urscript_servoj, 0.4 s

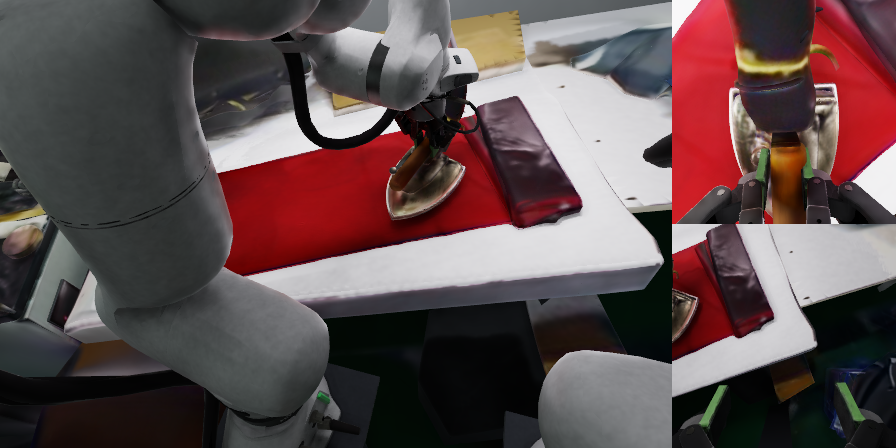R joints -2 -63 -6 -160 -3 126 -6, 349 -267 403, 48 0 -88, 3 -100 2, 91. L joints -9 10 -5 -137 1 155 7, 524 79 120, 14 -5 -99, -34 -94 0, 30. Camera -103 -2 716, 53 28 -80, 29 -95 -14
servoj([-0.0416, -1.1021, -0.1131, -2.7978, -0.0478, 2.1953, -0.1015]) # right
rq_move(0) # right
servoj([-0.1630, 0.1672, -0.0906, -2.3875, 0.0153, 2.7073, 0.1184]) # left
rq_move(171) # left

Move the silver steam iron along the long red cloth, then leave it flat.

servoj([-0.0773, 0.0945, -0.0611, -2.4585, -0.0516, 2.7043, 0.2933]) # left
rq_move(254) # left
